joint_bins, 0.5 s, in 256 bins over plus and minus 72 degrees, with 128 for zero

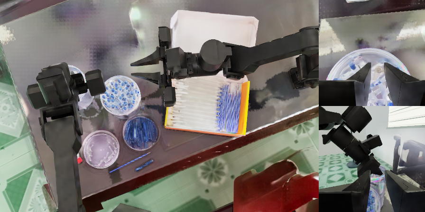R joints -10 94 47 48 0 0, 307 2 248, 62 78 1, 78 -62 0, 20. L joints 28 104 82 -24 0 0, 436 133 160, 60 -35 -72, -49 -87 1, 18. Camera 106 112 1130, 11 -10 -99, -68 -73 0

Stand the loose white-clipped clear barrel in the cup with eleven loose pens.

128 128 128 128 128 128 60 128 104 128 104 128 128 44
